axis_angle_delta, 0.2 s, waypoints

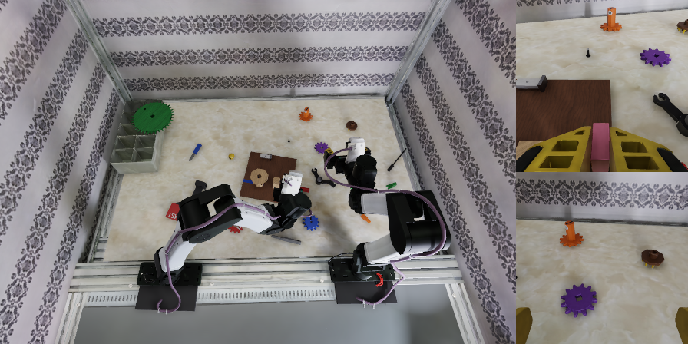R 385 -285 125, 96 6 -27, 6 -100 1, 93. L 294 -96 76, 93 -20 -30, -22 -98 -1, 9. Camera -177 22 957, 50 0 -87, -2 -100 -1

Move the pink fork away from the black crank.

right position: 0.0 0.0 0.0
left position: 0.1 0.0 2.4; rotation: -0.68 -0.73 0.00 1.9; gripper: 0.0
